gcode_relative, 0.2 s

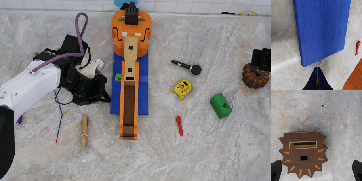R 483 -415 78, 30 -12 -95, -22 -97 5, 91. L 381 77 60, 2 -59 -80, -3 -80 59, 0. Camera 1 8 841, 47 -2 -88, 1 -100 2

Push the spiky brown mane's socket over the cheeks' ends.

T1 G91 G1 X-1.1 Y-2.6 Z-0.3 A0.3 B0.0 C-0.5 S92.1
